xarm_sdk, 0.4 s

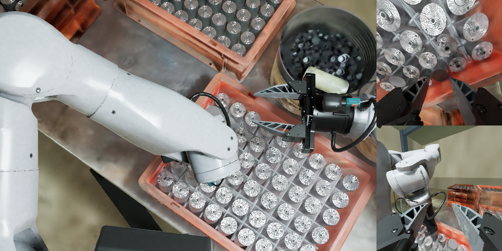R 326 -130 303, 0 100 -2, 100 0 0, 48. L 302 -8 112, 27 14 -95, -45 90 0, 40. Camera 69 -32 999, 29 3 -96, 11 -99 0
right.set_servo_cartesian([325.6, -129.7, 302.8, 173.0, -89.0, 96.9])
right.set_gripper_position(521)
left.set_servo_cartesian([301.7, -7.6, 111.5, 179.7, 17.7, -153.6])
left.set_gripper_position(436)

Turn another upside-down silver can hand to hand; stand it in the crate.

right.set_servo_cartesian([325.5, -129.6, 302.7, 173.8, -89.0, 96.1])
right.set_gripper_position(519)
left.set_servo_cartesian([301.7, -6.9, 104.4, 179.8, 17.7, -153.4])
left.set_gripper_position(432)
